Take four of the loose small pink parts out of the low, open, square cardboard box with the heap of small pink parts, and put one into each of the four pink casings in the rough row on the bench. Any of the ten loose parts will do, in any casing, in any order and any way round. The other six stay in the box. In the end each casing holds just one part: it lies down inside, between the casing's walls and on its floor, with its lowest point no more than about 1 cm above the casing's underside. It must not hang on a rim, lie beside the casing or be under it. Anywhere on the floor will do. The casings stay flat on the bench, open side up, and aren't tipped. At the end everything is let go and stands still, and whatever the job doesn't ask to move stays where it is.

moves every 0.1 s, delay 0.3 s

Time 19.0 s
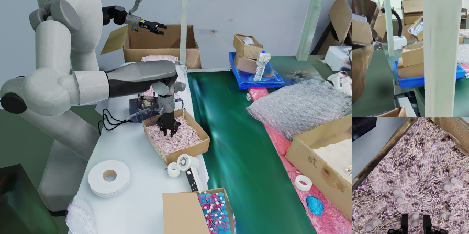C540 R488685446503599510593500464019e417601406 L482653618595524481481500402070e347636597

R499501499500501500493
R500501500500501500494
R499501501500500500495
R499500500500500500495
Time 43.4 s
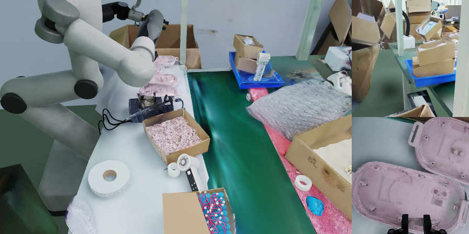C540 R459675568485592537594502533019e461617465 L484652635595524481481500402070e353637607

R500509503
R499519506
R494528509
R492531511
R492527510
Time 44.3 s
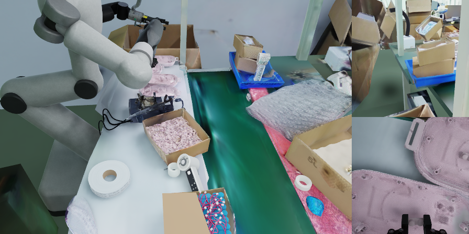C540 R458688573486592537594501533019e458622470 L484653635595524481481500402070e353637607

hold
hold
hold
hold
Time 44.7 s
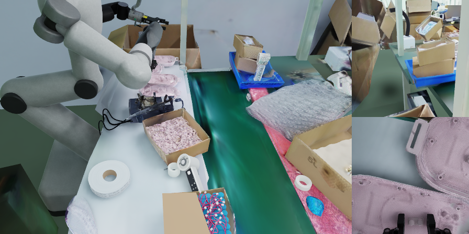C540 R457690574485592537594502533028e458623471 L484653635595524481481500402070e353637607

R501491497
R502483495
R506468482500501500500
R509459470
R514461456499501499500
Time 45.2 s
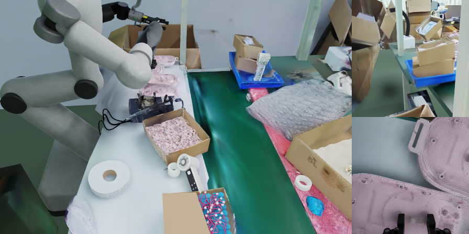C540 R458687573485592537594502534028e459621468 L484653635595524481481500402070e353637607

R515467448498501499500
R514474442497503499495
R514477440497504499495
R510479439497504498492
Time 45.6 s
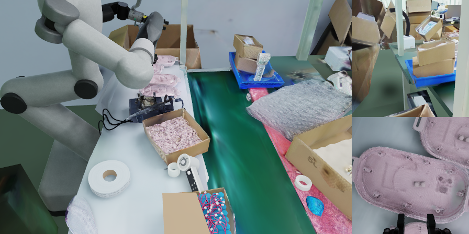C540 R461673557485592535594503533028e460613455 L484653635595524481481500402070e353637607

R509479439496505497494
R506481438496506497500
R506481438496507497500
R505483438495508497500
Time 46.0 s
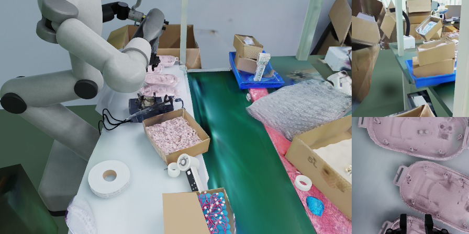C540 R464665533488594531596503528020e455604435 L484653635595524481481500402070e353637607

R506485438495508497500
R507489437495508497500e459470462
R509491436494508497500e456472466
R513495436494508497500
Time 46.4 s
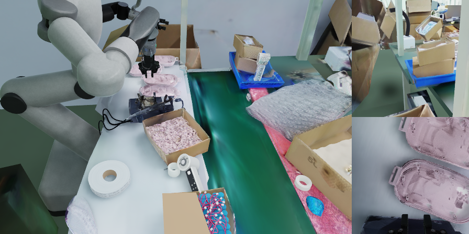C540 R466658508494596526598501518019e443594418 L484653635595524481481500402070e353637607

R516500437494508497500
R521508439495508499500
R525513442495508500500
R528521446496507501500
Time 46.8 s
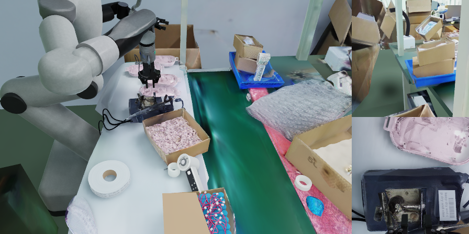C540 R471657483500598518600498508019e428586407 L484653635595524481481500402070e353637607

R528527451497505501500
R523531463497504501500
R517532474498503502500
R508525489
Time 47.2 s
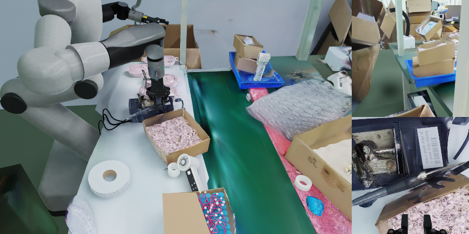C540 R482664462502599513600498501019e422585404 L484653635595524481481500402070e353637607

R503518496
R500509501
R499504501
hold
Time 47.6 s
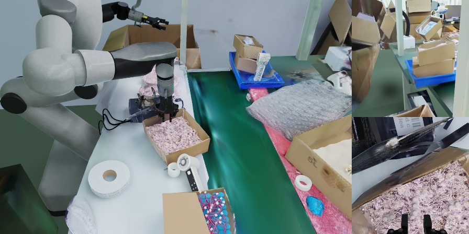C540 R487674455501599510600499498019e423586405 L484653635595524481481500402070e353637607

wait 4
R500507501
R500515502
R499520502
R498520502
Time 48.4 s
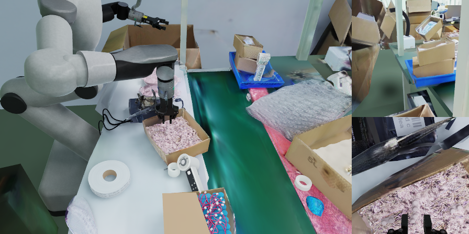C540 R487676455501599511600500498019e424587405 L484653635595524481481500402070e353637607

R498515501
R498510501
R500505501499500500495
R500503500499500500495
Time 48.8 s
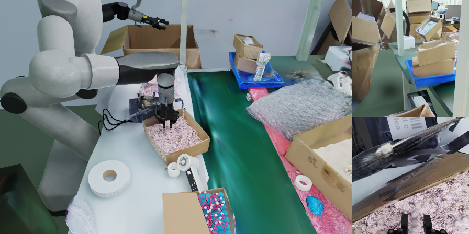C540 R487683456500599511600500498019e426589406 L484653635595524481481500402070e353637607

R500502500500500500492
R500501499500500500493
R500500499500500500494
R500500499500500500495
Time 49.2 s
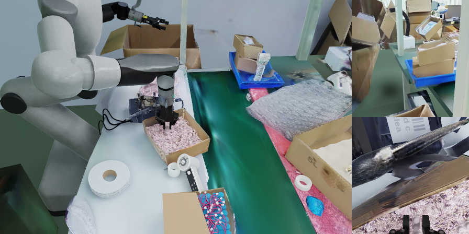C540 R487684456500599510600500498014e427589406 L484653635595524481481500402070e353637607

R500500499500500500495
R500500499500500500495
R500491499500500500495
R500483499500500500506
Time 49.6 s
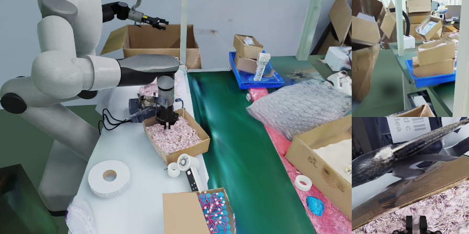C540 R487684456500599511600500498008e426589406 L484653635595524481481500402070e353637607

R500463504
R498449508501500498500
R495444521504499496500
R491448529505499496500
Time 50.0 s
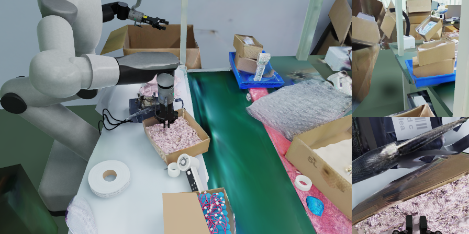C540 R485678456498599510600502498009e425588406 L484653635595524481481500402070e353637607

R486460542507498496500
R484469550508498496500
R485480556508496498500
R490487560508495499500
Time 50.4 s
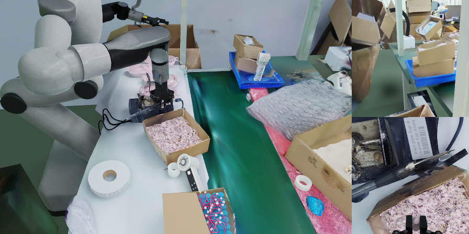C540 R482659467503598517600498498009e423585405 L484653635595524481481500402070e353637607

R495496563507495501500
R499502563507495502500
R502510562506495503500
R504515560504495503500
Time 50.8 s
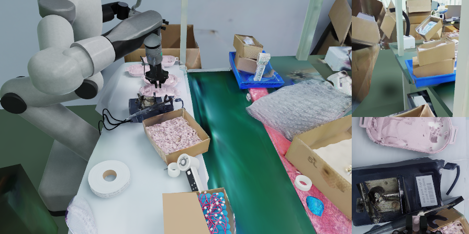C540 R477653493502596529600497503009e432587410 L484653635595524481481500402070e353637607

R503520560503496503500
R502522559502497503500
R499525558502497502500
R498526557502498501500e524531545
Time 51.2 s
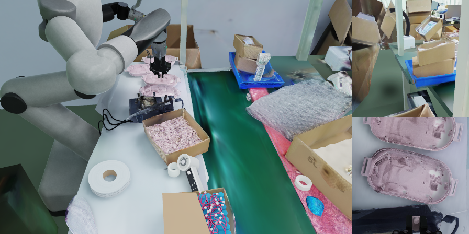C540 R480659514498594534600499507009e446594421 L484653635595524481481500402070e353637607

R496526547
R496524539
R497518524
R497514514
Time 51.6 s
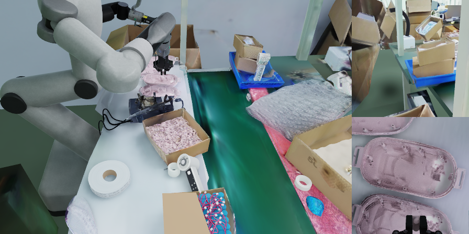C540 R480670536496593535600501509009e457604437 L484653635595524481481500402070e353637607

R499507506
R499502503
hold
hold
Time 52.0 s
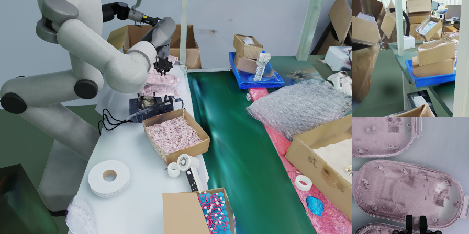C540 R479674541496593535600501509009e459609443 L484653635595524481481500402070e353637607

hold
R500509504
R499518508
R496527511
R496530512
R496527510
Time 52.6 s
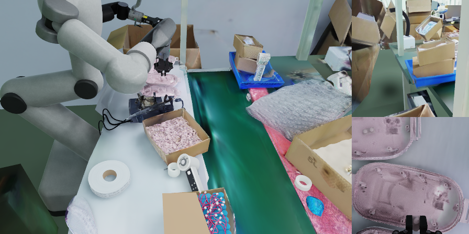C540 R480678543496593536600500509009e458611445 L484653635595524481481500402070e353637607

R496522508
R498513505500499501514
R498507503500499501510
R499502501500500500507
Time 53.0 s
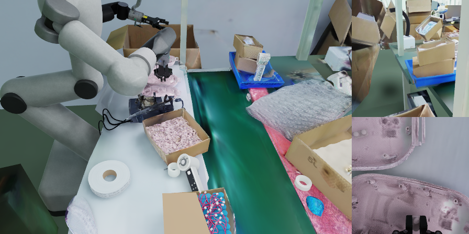C540 R479688547496593536600501509010e458615449 L484653635595524481481500402070e353637607

hold
Re502496500
Re503496501
hold
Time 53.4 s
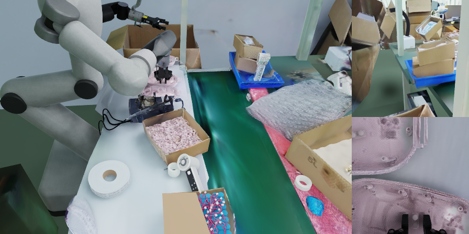C540 R479690548495593535600501509018e458616450 L484653635595524481481500402070e353637607

hold
hold
hold
R500491499
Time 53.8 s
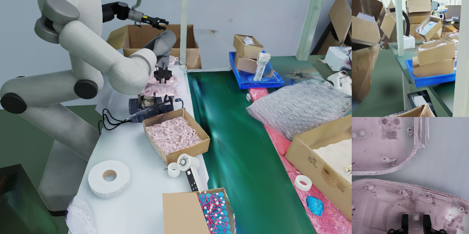C540 R479690548495593535600501510018e458615450 L484653635595524481481500402070e353637607

R501482497
R503462493499500500500
R504447488498500501500
R508438483497499500500
R510438477496499500500
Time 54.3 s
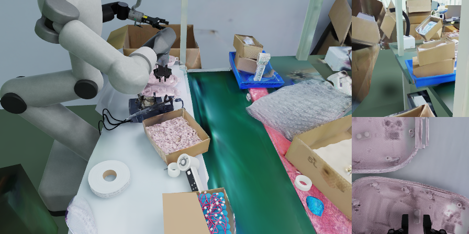C540 R478683546494594534599503510018e460611448 L484653635595524481481500402070e353637607

R512441470495499501500
R513445464494500501500
R513452456493501502500
R511457451492502503500
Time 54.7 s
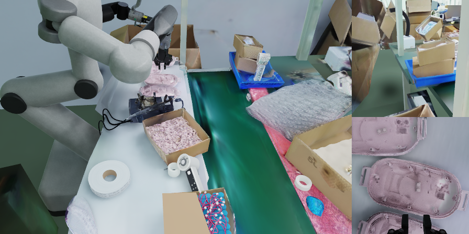C540 R479659537490595529599507512018e462595443 L484653635595524481481500402070e353637607

R510465445493504503500e482451472
R508471441495506502500e474458468
R501480437498509501500
R495487438501512501500
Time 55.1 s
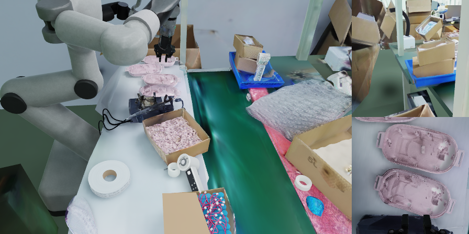C540 R482643518484597520599514509018e458578433 L484653635595524481481500402070e353637607

R489499441504515500500
R487506445505517498500
R485513449506518498500e435515460
R486517453507519497500e432517468
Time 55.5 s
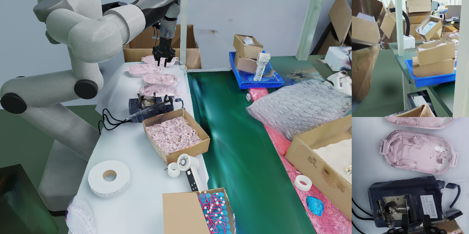C540 R480637494486597522599515494018e442572417 L484653635595524481481500402070e353637607

R491521457505521496500
R493525461504523496500
R498528465502522497500
R503530468500522497500
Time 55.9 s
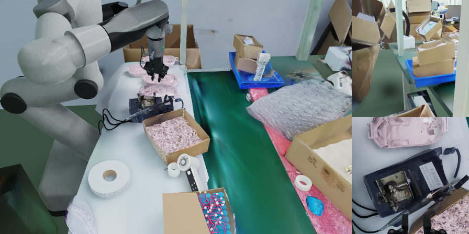C540 R476644475499595532595511469018e419578404 L484653635595524481481500402070e353637607

R510529474497521499500
R514528478496521501500
R523526482494519502500
R526526485493517504500
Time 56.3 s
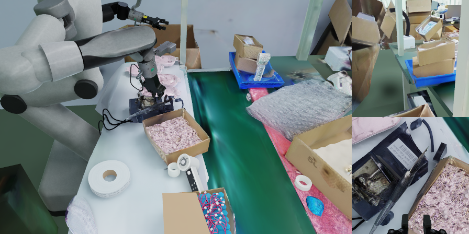C540 R479655462514594530581506441018e406582401 L484653635595524481481500402070e353637607

R530526488492515505500
R532527489492515506500
R529525492493513507500
R526524495494510506500
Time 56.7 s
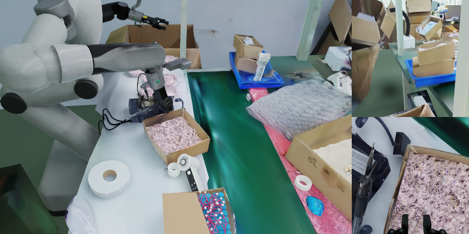C540 R489665456517597517562503421018e415581403 L484653635595524481481500402070e353637607

R518519497496506504500e528505512
R510515499497503503500
R503508500
R500503501
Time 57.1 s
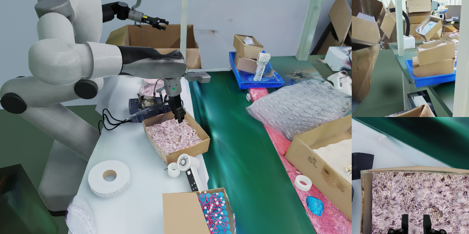C540 R500673453512599507549500413018e429581407 L484653635595524481481500402070e353637607

hold
hold
R501508501
R503516502
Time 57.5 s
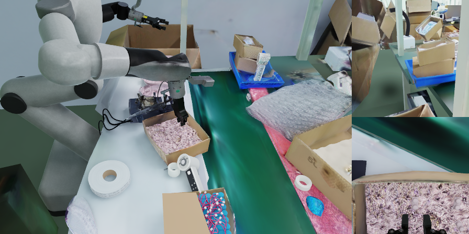C540 R501675453511599506548500412018e433582409 L484653635595524481481500402070e353637607

R503521501
R502522501
R500517501
R499511500
R500506500500500500495e504494503
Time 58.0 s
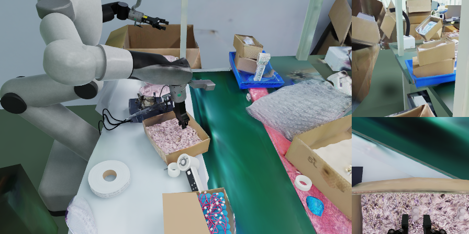C540 R502682454511599506548500412018e435583410 L484653635595524481481500402070e353637607

R500505500500500500495e504493503
R501501499500500500492
R501501499500500500493
R501501498500500500494
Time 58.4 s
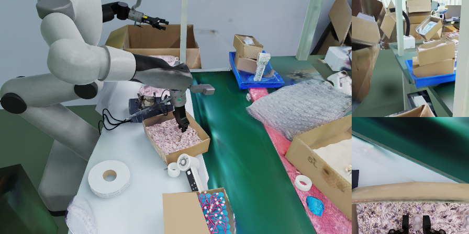C540 R502685454511599506548500412014e437583411 L484653635595524481481500402070e353637607

R501500499500500500495
R501500498499500500495
R501500499499500500495
R500500500500500500506
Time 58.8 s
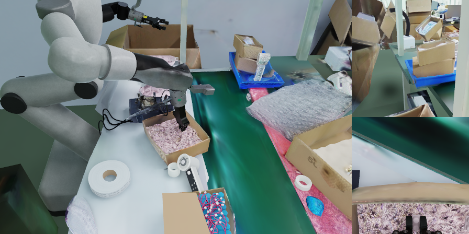C540 R502685454510599507548501412008e437582411 L484653635595524481481500402070e353637607

hold
hold
hold
hold
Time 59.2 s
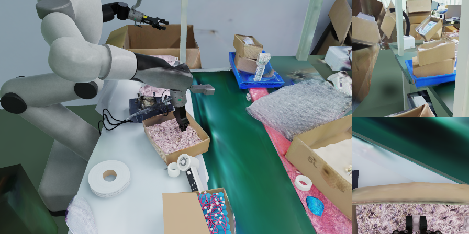C540 R502685454510599506548500412008e437582411 L484653635595524481481500402070e353637607

R500491499
R499483500
R500463506501500497500
R500449512502500495500
R502446524503499490500
R501451534504498486500
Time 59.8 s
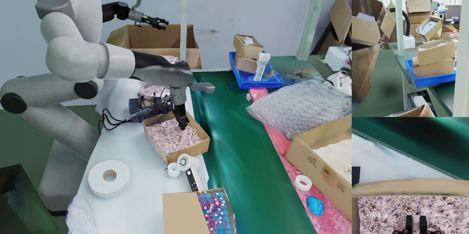C540 R501678454511599506548500412009e434580410 L484653635595524481481500402070e353637607

R496463546505497485500
R493473552506497485500
R484482557504494490500
R478486557502491495500
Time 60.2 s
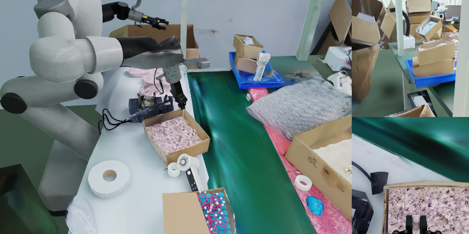C540 R501658469530595512549495413009e429578407 L484653635595524481481500402070e353637607

R471492556499488501500
R467497552496488505500
R465505549495487508500
R463512546494487509500
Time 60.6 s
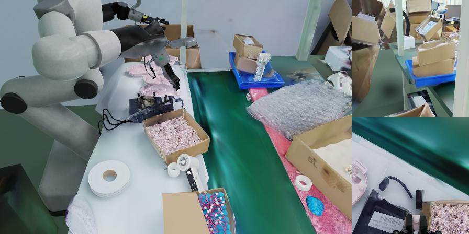C540 R493654488533593516557494418009e434576411 L484653635595524481481500402070e353637607

R464524540494489509500
R466533538495490508500e538512539
R472537530496493506500e530521533
R478535525498495505500
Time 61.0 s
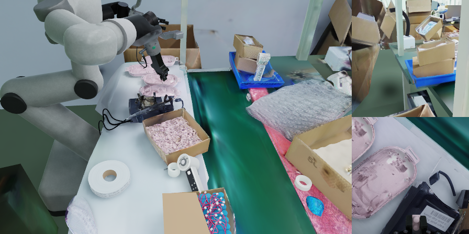C540 R480659506520597514569496428009e449575422 L484653635595524481481500402070e353637607

R487526515499497503500
R493518507
R497509503
R498504501
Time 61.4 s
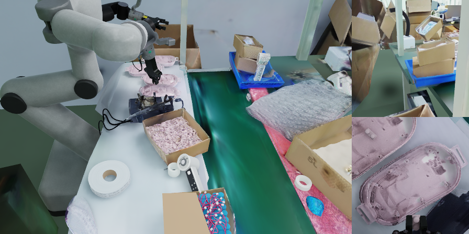C540 R472672515514598511575497433009e459580432 L484653635595524481481500402070e353637607

hold
hold
R501510506
R503519511
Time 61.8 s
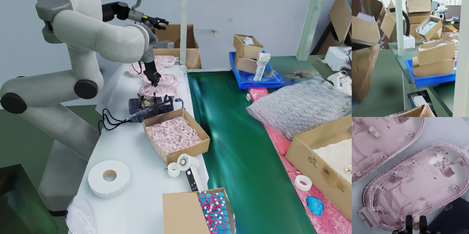C540 R471674516513599511575497433009e460582435 L484653635595524481481500402070e353637607

R502528512
R503532511
R501529507
R500524505e500521506
R499515502500499501514e499516502
